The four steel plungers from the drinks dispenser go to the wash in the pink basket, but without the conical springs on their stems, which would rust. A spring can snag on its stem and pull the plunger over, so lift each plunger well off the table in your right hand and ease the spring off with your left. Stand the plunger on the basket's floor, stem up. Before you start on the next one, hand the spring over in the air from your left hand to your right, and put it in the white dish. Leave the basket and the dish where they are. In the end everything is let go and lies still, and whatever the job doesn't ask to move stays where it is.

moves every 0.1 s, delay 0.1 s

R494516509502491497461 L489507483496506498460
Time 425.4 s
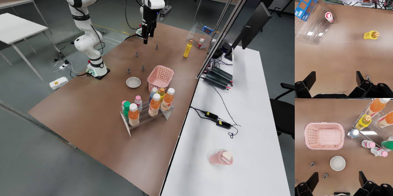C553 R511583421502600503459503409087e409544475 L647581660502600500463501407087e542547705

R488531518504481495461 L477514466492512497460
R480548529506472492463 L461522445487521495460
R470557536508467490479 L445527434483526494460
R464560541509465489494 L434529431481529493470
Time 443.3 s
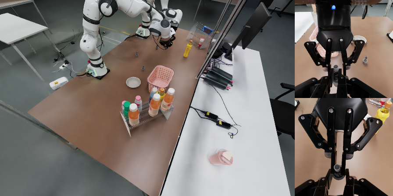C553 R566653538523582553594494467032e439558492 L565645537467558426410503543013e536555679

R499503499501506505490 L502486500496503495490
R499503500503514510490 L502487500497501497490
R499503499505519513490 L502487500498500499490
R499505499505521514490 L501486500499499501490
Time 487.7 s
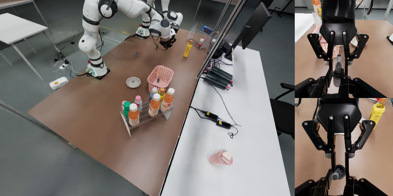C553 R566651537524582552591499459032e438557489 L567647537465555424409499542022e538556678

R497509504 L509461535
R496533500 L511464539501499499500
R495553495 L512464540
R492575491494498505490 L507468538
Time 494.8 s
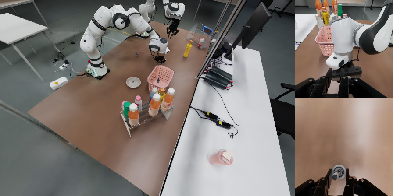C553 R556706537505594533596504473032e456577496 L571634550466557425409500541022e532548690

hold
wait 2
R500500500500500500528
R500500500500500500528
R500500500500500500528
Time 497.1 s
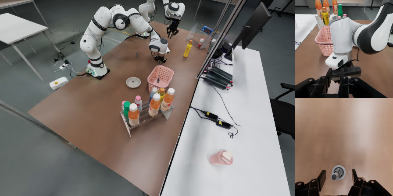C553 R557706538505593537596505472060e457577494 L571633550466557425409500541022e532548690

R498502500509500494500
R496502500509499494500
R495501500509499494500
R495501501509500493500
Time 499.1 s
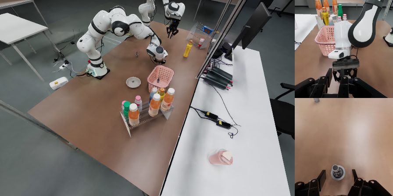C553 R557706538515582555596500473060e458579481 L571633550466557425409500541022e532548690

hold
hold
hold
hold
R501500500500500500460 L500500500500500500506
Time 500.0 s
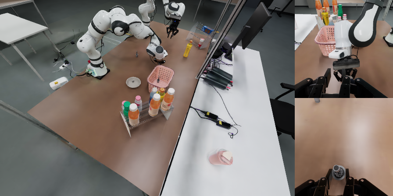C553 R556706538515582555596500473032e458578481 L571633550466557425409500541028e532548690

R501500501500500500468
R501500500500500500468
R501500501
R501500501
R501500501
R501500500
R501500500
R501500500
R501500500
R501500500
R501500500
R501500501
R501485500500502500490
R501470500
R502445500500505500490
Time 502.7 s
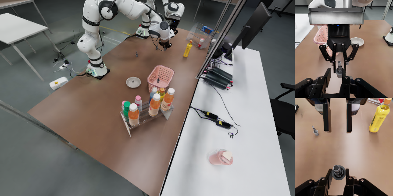C553 R565655540523580555592500461032e440558486 L568636549466558425409500541028e532549689

R504496494497501501490 L497520476
R503498495497501501490 L500513478
R502500495 L502507479
R503500495 L503504481
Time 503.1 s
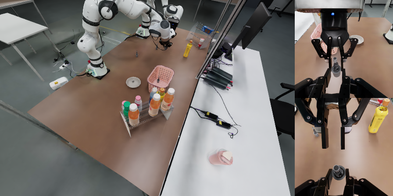C553 R565654539523581555592501461032e439558486 L567640548466559426409500542028e533550687

R503500494497501500490 L504502482
R503499496 L503502483
R502499497 L503503483
L503504485
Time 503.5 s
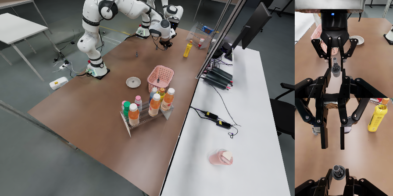C553 R566654538523582553592500460032e439558486 L567640546466558425409500541028e534551686

L503504489
L503503493
L503500498
L502498501
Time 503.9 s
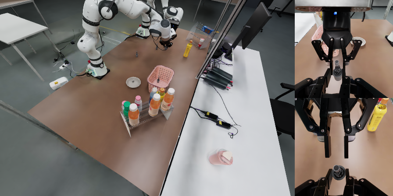C553 R566654538523582552592500460032e439558486 L567642542466557425409500541028e535552683

L500497503
L498497504
L497498504
L497498504
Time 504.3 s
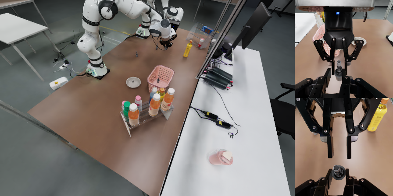C553 R566654538523582552592500460032e439558486 L568641542467556425409500541028e535553683

L498498504
L498498504
L498498504
L494504497
L490510490
L489514487
L490517484
L495517486
L500514488
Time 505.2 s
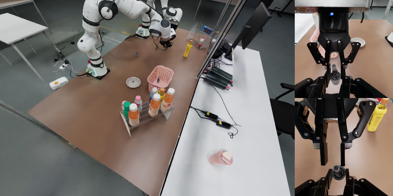C553 R566653538523582552592500460032e439558486 L564642540466557425409500541028e535553682

L504510490
L504507491
L504507490
L504507490
L504506491
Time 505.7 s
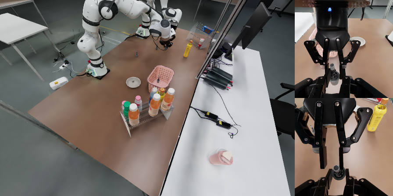C553 R566653538523582552592500460032e439558486 L564644539466557425409500541028e535554680

L503505492
L501502495
L500500498
L500498500
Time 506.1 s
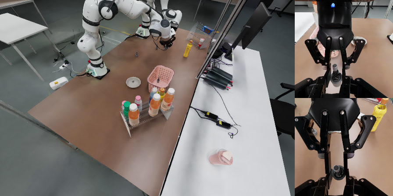C553 R566653538523582552592500460032e439558486 L564646537466557425409500541028e536555679

L500497502
L501498503
L501498504
L500499504
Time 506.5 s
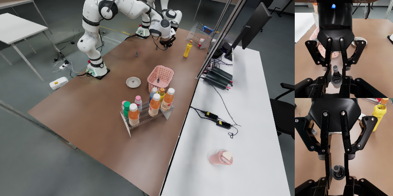C553 R566654538523582552592500460032e439558486 L565646537467556425409500540028e537555678

L499499503
L498499503
L498499503
L498500502501501500472
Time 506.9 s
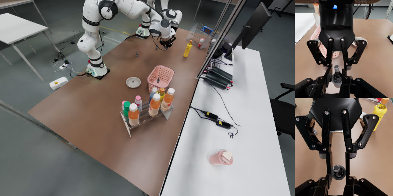C553 R566654538523582552592500460032e439558486 L565646537467556424409500540028e537555678

L499501500501501500472
L499501500501501500472
L499501500501500499485
L499501501501500499486
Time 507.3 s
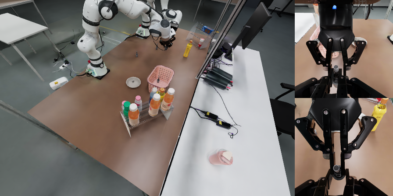C553 R566654538523582552592500460032e439558486 L565646537466556424409500541014e537555678

L499501501501500499486
R500500501499495497490 L500498501500502497490
R500500501498490494490 L500494501499504495490
R500500501497488492490 L500491501498505493490
R500500501497487492490 L500488501497506492490
R499500501500496498490 L500485500498504494490
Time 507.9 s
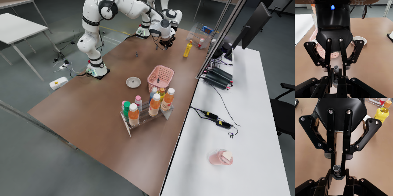C553 R566653538524582552595493468032e439558486 L565645537466557425410505544013e536555679

R498501501502505505490 L500484500499503496490
R498501501505513510490 L500483501500501498490
R498501501506518513490 L500485501501500500490
R498502501506520514490 L499485501502499503490
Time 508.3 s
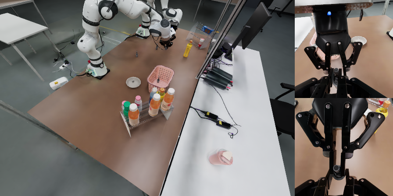C553 R566653538524582552592499460032e439558486 L565643537467557425411509545013e536554680

R498503500506520514490 L498484501503498504490
R498502500503508506490 L498483501504495508490
R499501499499495498490 L497484501505493511490
R499502499496484491490 L496483500505493511490
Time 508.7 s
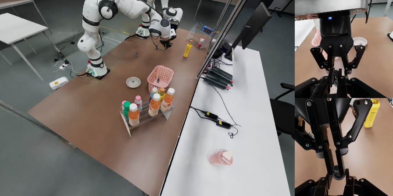C553 R566653538524582552586507450032e439558486 L565641537468557424410505542013e536554680

R499502499494478487490 L497484501505493511490
R499502499495481489490 L497485501504497506490
R498502500497485492490 L499485501502500502490
R498502501501497500490 L499484501500502498490
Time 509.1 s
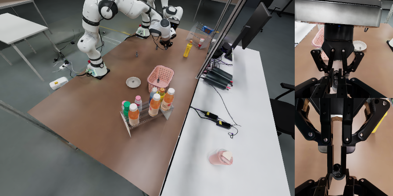C553 R566653538524582552593495465032e439558486 L565637537467556424408496538013e535553681

R498502501503507506490 L500483501499503496490
R498502500504509507490 L501486501500503496490
R499501500503506505490 L500488501500503497490
R499501500502503503490 L500489501
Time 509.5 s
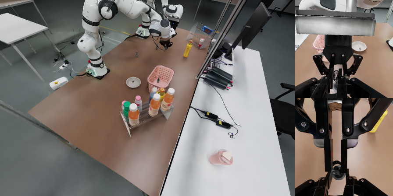C553 R566654538524582552592498461032e439558486 L565633536467556424408500539013e534552682

R500500500502502502490 L500490501
L500489501
L500489502
L500491502
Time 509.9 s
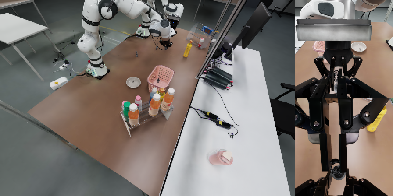C553 R566654538524582552592499460032e439558486 L565631536467556424409501540013e533552683

L500493503
L500496503
L501497503
L501498503503500501490
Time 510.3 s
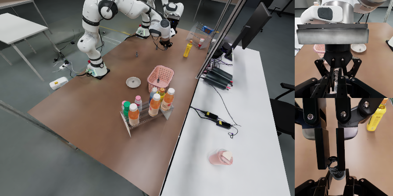C553 R566654538523582552591500459032e439558486 L564630536467556424409502541013e533551683

L501498503503500501490
R501500502 L501497502
R501500502 L500497501
hold
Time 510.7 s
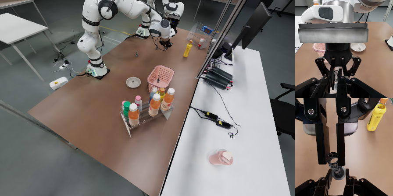C553 R565654538523582553591500459032e439558486 L565629537467557425409500541013e533551684

L498500499
L498501498
L499501499
hold
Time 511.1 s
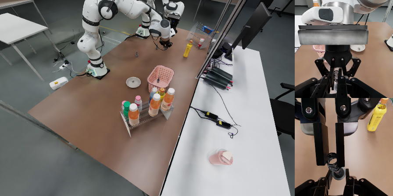C553 R565654538523582553591500459032e439558486 L564629537466557425409500541013e533551684

hold
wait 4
R495499484
R489499468
R484500442499503500490
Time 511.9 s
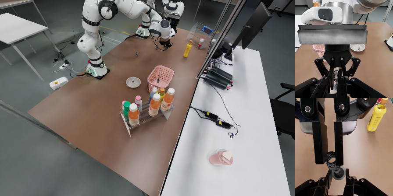C553 R566654536524581553592500460032e439558484 L564629537467557425409500541013e532551684

R477500421499506501490
R476498408498509501490
R476495403498511501490
R478494404498512501490
